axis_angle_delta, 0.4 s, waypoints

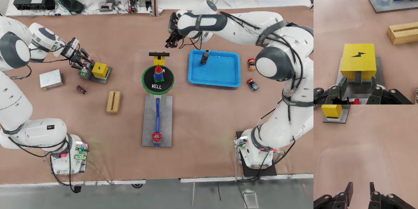R 568 -61 178, 8 53 -84, 99 -16 0, 30. L 490 436 88, -23 -67 -71, -95 31 2, 42. Camera -194 11 1120, 37 1 -93, -3 -100 -2

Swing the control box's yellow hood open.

right position: 0.0 0.0 0.0; gripper: 3.0
left position: 0.1 -0.8 -0.9; rotation: -0.17 -0.45 0.88 2.1; gripper: 4.2
